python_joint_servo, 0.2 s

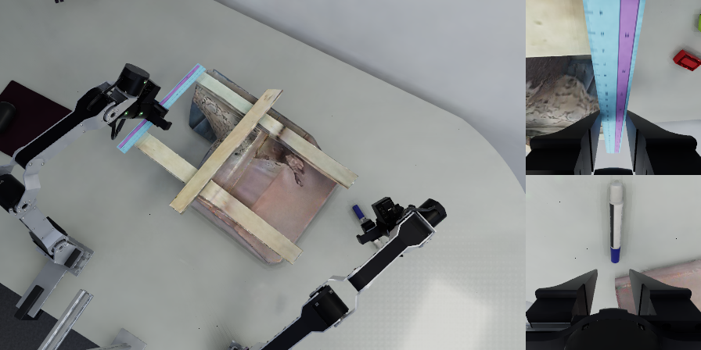R joints -20 139 121 -66 -28 -79, 491 -389 84, 24 40 -88, -86 50 -1, 43. L joints -8 102 87 -44 1 1, 442 226 200, 50 -8 -86, 16 99 0, 28. Camera 119 -276 1290, 26 16 -95, 50 -86 -1
right.servo_j([-0.353, 2.432, 2.113, -1.148, -0.481, -1.380])
right.gripper.move(0.043)
left.servo_j([-0.133, 1.776, 1.515, -0.777, 0.013, 0.015])
left.gripper.move(0.028)

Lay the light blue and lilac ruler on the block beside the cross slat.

right.gripper.move(0.042)
left.servo_j([-0.221, 1.814, 1.566, -0.796, -0.029, -0.043])
left.gripper.move(0.013)
